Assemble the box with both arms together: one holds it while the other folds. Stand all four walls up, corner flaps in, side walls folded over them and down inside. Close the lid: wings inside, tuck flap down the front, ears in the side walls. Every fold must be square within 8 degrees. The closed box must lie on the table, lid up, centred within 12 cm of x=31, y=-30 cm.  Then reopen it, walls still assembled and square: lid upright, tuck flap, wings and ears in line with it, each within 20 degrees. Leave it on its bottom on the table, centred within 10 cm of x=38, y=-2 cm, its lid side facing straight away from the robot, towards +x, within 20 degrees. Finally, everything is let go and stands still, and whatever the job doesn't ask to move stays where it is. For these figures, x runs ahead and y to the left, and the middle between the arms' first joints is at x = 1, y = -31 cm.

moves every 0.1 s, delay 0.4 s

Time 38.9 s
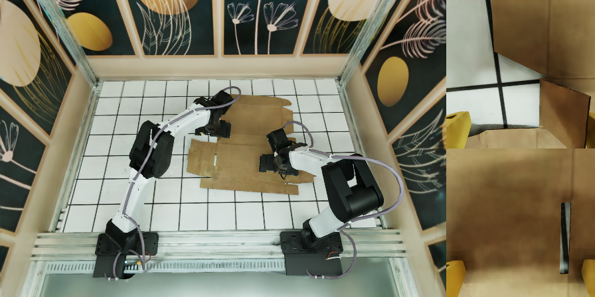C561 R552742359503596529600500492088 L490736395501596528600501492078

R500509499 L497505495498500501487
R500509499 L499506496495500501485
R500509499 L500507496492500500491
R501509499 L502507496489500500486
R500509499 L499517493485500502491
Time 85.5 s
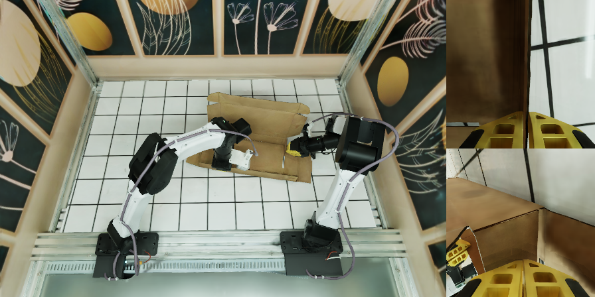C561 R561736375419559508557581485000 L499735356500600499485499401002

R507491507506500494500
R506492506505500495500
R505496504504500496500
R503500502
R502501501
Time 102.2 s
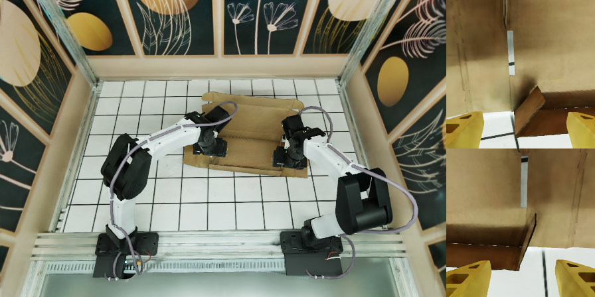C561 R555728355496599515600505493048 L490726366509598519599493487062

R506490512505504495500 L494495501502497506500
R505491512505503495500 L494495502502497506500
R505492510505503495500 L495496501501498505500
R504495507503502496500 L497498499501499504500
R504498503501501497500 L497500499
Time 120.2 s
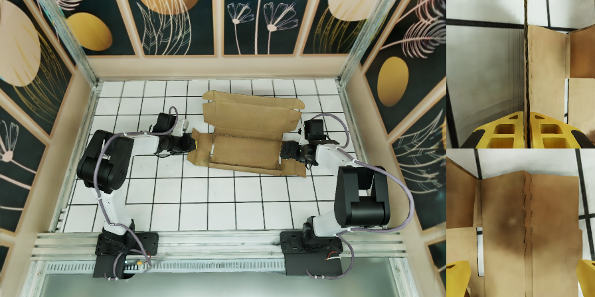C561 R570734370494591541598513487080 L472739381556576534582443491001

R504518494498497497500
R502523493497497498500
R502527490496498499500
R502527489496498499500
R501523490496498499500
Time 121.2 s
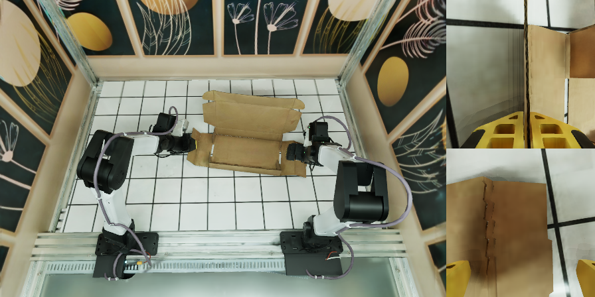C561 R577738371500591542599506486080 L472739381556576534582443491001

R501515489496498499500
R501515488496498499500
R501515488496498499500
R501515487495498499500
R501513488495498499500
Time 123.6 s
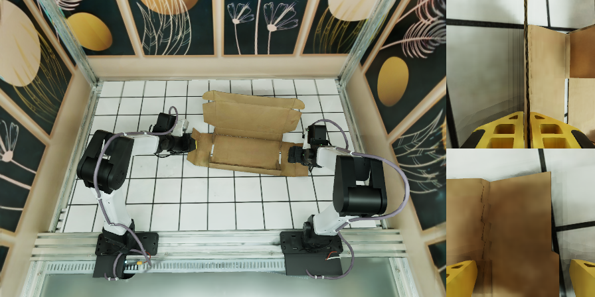C561 R578742371503591542599502488067 L472739381556576534582443491001

R495504497496501501500
R495504497496501501500
R495504497496501501500
R495504497496501501500
R495504497496501501500
R495504497496501501500
R495504497496501501500
R495504497496501501500
R495504497496501501500
R495504497496501501500
R495504497496501501500
R498501498496501501514
R501497500496501501514
R500489500497500501508
R498480500497499502500
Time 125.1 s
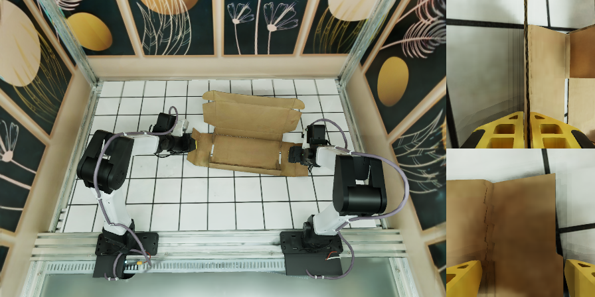C561 R578742371504591542599502488065 L472739381556576534582443491001

R497471501
R497463502
R489451503500499501500
R481442504500498501500
R481449505
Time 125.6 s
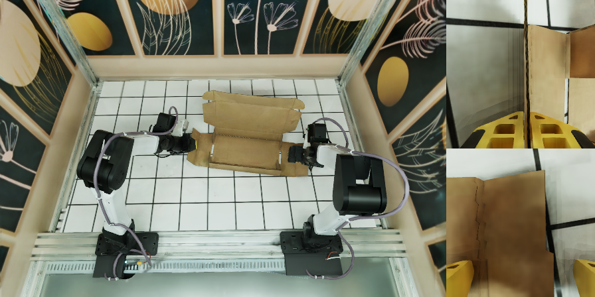C561 R579742369505593535599500487075 L472740381556576533582443491001

R473459495498500502492
R468469485495502501492
R472472487496502501495
R472473489498503501495
R475474491499504501495
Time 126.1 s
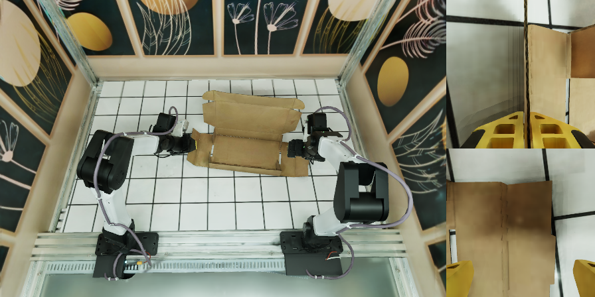C561 R575731369503595533599501489073 L472740381556576533582443491001

R474475492500504500500
R479475497502504501500
R483478499503504501495
R486479501503504501495
R484480502503503500500
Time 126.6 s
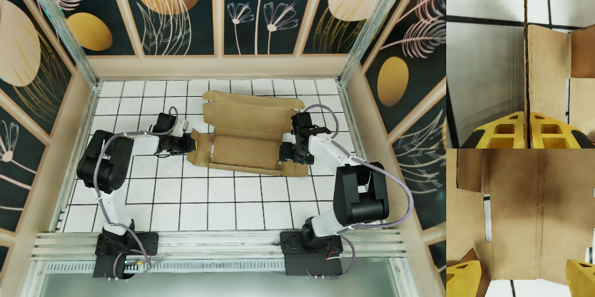C561 R563730362502598521600499491064 L472740381556576533582443491001

R484481503503503501500
R486482504503503501500
R488484503502503500500
R488485503502502500500
R487486503
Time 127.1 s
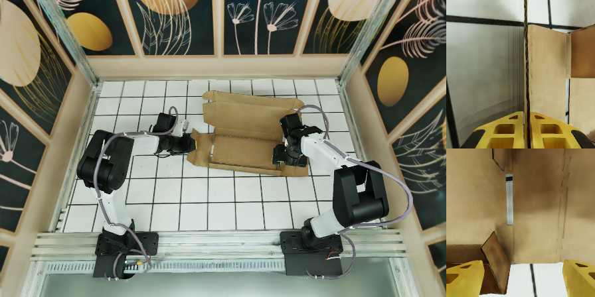C561 R557729359502598518599499490059 L472740381556576533582443491001

R489487503
R492486504502502500500
R495486505502502500500
R496486506502502500500
R496485506503502500500
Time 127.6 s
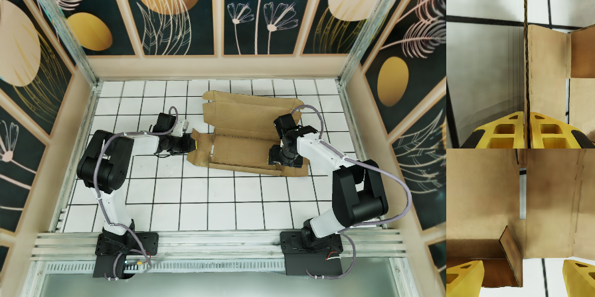C561 R554729358503598517599499490059 L472740381556576533582443491001

R496485506503502501500
R496487505503501501500
R498491502
R499494500
R499495500
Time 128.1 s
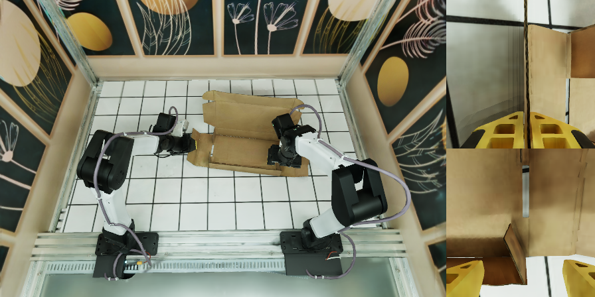C561 R554727359503598518599499488059 L472740381556576533582443491001

R499496501
R499496502
R499496502
R499498502
hold
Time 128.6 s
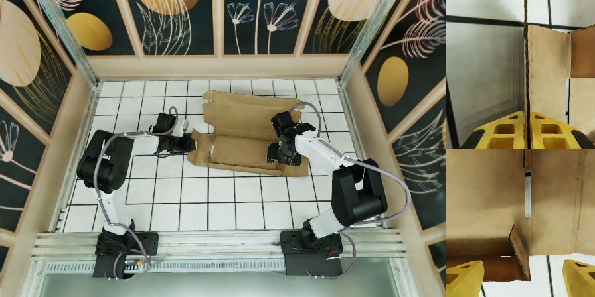C561 R553726359503598518599499488059 L472740381556576533582443491001

hold
hold
R500505501
R500510500
R501515499
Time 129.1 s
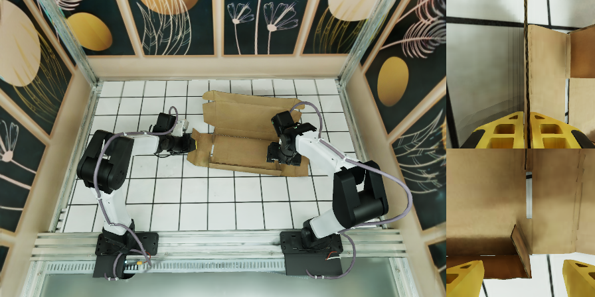C561 R553725359502598519599500488059 L472739381556576533582443491001

R501521498
R502525496499500499495
R502526496499500499495
R501522498
R501523498
R501523497
R502526495497501499500
R502524494496501499500
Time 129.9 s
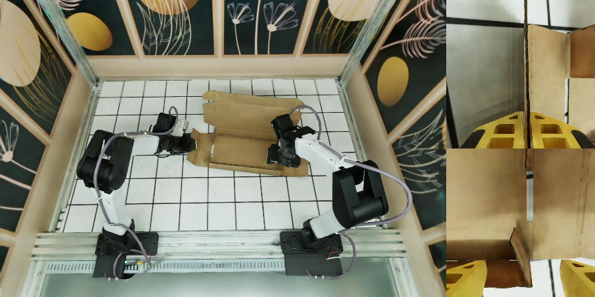C561 R553729359502598521599501488055 L472739381556576533582443491001

R503520495497501499487
R504517495497500499487
R505516494497500499482
R506516494496500499488
R507516494496500499483
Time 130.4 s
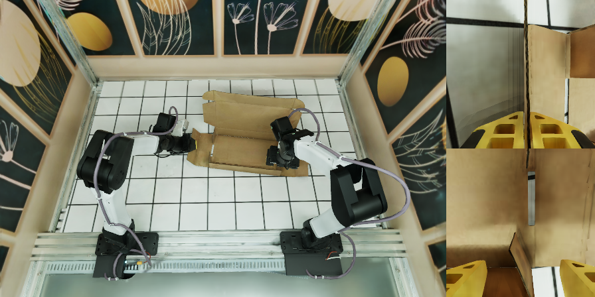C561 R553732360502598522599501488046 L472739381556576533582443491001

R507515493496500499489
R507515493496500499484
R508515493496500499489
R507515493496499499490
R506515493497499499495
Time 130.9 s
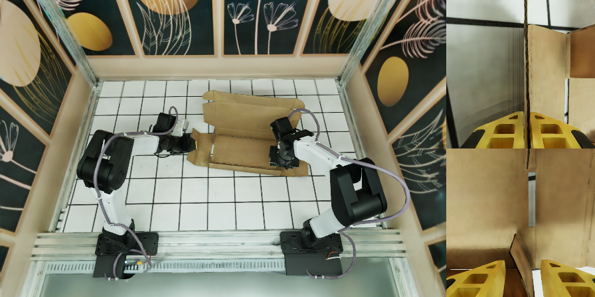C561 R553732360502598522599501487019 L472739381556576533582443491001

R505515493497499499500
R505514493497499499500
R504511495497499499500
R503510496497499499500
R503510495
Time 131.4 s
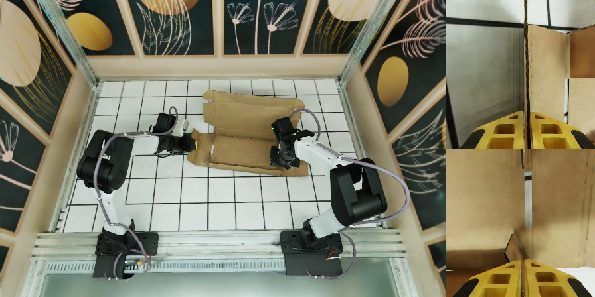C561 R554733359502598521599500487002 L472739381556576533582443491001

R502510495
R502509495
R502509495
R502509495
R502509495
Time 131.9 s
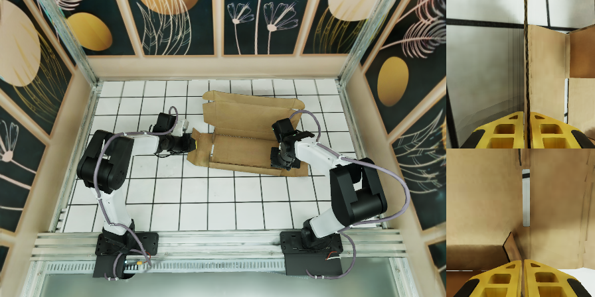C561 R554733359502598521599500488002 L472739381556576533582443491001

R502509495
R502509495
R502509495
R502509495
R502509495
R502509495
R502509495
R501505497
R500500500
R500500500497500500521
R500501500497500500521
R499501500498500500512
R496501500
R496501500
R496501500
R497490500498500501506
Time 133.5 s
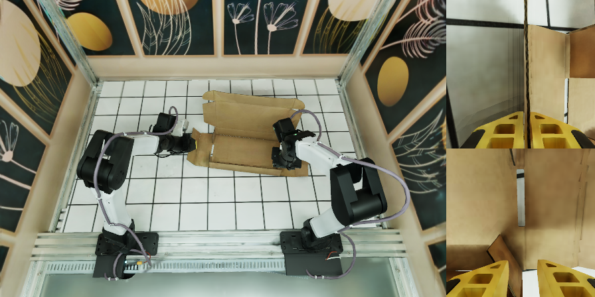C561 R555733359503598520599499488022 L472739381556576533582443491001

R497480500498500501506
R496470501499500501508
R496462501499500501505
R511469501503500508509
R526478501506501514507
R537486502509502520510
R535492504511499522507
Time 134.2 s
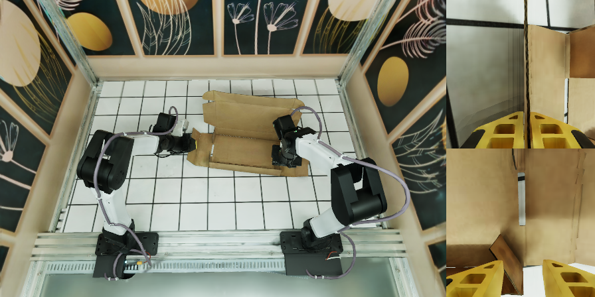C561 R555728360503598520599499488033 L472739381556576533582443491001

R526493512513495524510
R523491518516494525507
R521492523519493526509
R520497522518493525506
R507498517514492520500
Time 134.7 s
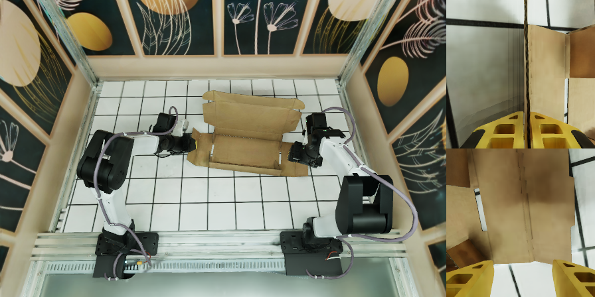C561 R573727360489596524596516477047 L472739381556576533582443491001

R497503514515492518507
R492505513515493517507
R492510511514495517500
R495505509512497513500
R491499511511497509500
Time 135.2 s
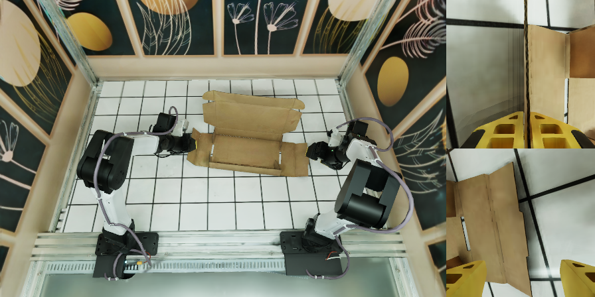C561 R585730365466586537588543481060 L472739381556576533582443491001

R489495512510496506500
R488498510508497505500
R487501507506497505500
R487500506505498505500
R487498507504498505500
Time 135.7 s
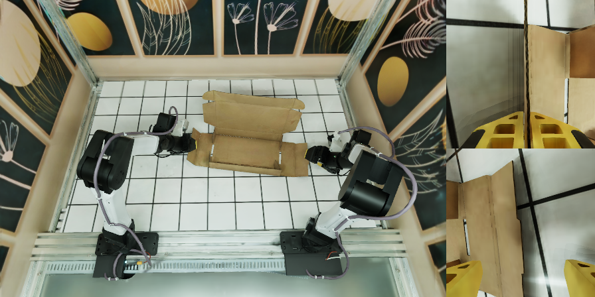C561 R585735366458580543584553485062 L472739381556576533582443491001

R486497507504498505500
R486497506503499505500
R485498505503499505500
R487497505503499505500
R490495505503500505500
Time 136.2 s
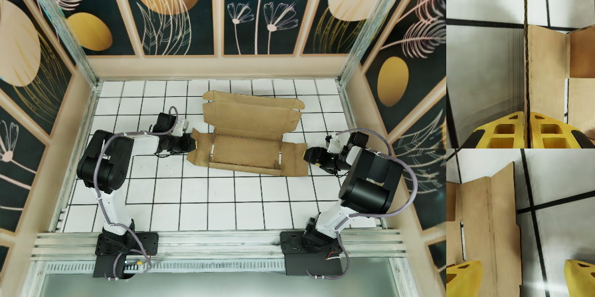C561 R584737366457579544584553487062 L472739381556576533582443491001

R491495504502500505500
R491495503502499505500
R491495503502499505500
R491495503502499505500
R491496502501499504500
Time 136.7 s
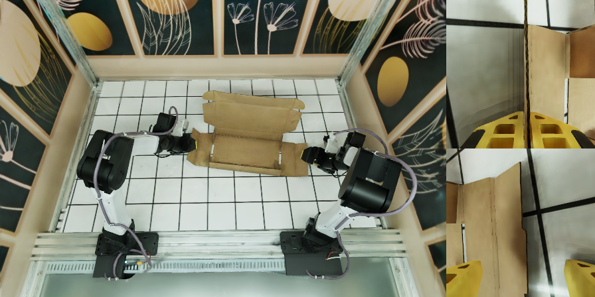C561 R582738367457578545584553487062 L472739381556576533582443491001

R494496502501499503500
R496497501
R499498501
hold
hold
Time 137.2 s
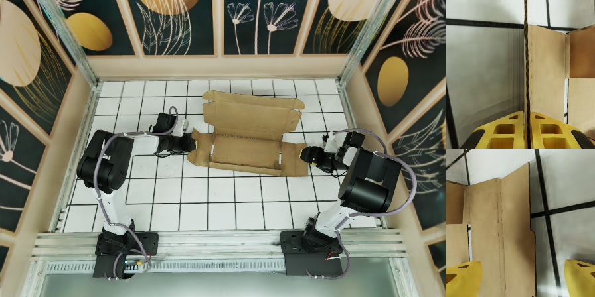C561 R580737368454577545582556489062 L472739381556576533582443491001

hold
R496500501
R491501502
R489501502
R490500502
R493498503
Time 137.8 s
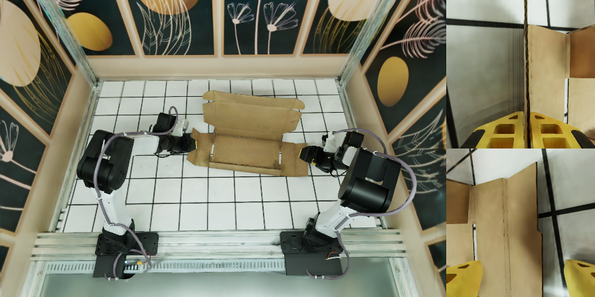C561 R579737368453576545581557489062 L472739381556576533582443491001

R493499502
R496499500
R498501500500502498486
R499502499500502497486
R498504500500502497474
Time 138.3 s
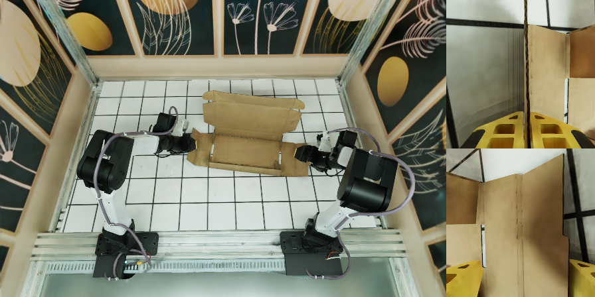C561 R574738369451575545580559490062 L472739381556576533582443491001

R499504502501502496481
R503504503501502496472
R507504504501502495481
R509503503501502495487
R507503502501502496500
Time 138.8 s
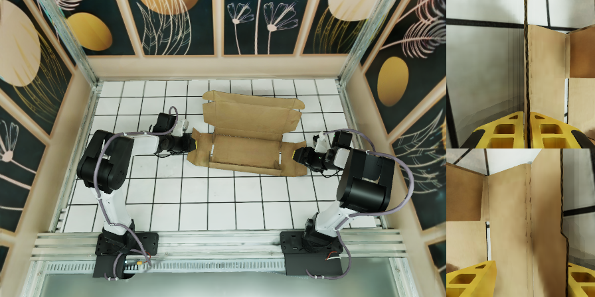C561 R571739368450574544579560490031 L472739381556576533582443491001

R506502502500502497500
R506502501500502497500
R506502501500501497500
R506502501500501497500
R505502501500501497493
